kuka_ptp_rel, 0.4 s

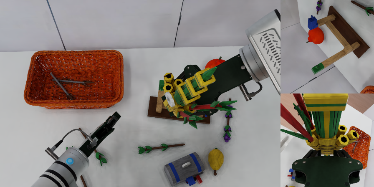R joints 62 52 40 75 152 -70 -109, 326 -70 353, -11 75 -65, 86 40 32, 24. L joints 27 -129 -62 -108 139 -28 163, 378 56 173, 80 -46 -39, -6 59 -81, 19. Camera 110 -6 764, 50 -1 -87, -2 -100 0

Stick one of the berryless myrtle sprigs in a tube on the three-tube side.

R: PTP_REL {A1 -0.60, A2 -0.70, A3 3.15, A4 -0.65, A5 -1.25, A6 -3.35, A7 -0.18}
R: GRIP(0.0)
L: PTP_REL {A1 -13.06, A2 0.00, A3 -3.17, A4 -0.21, A5 15.06, A6 -13.64, A7 -33.54}
L: GRIP(18.9)
